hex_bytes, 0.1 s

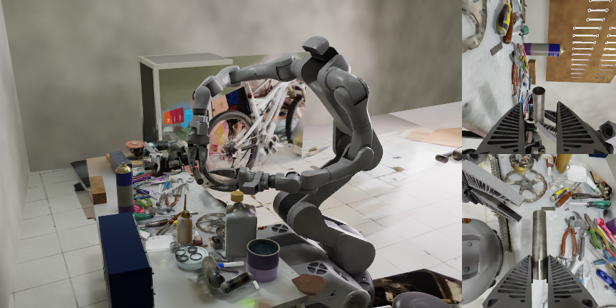R -152 735 1811, -6 91 -41, -96 -17 -23, 29. L -76 742 1717, -97 6 23, -7 -100 -2, 63. Camera 855, 0 34 94, 100 0 0

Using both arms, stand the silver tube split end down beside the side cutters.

805801803800800800D04800800800800800800777
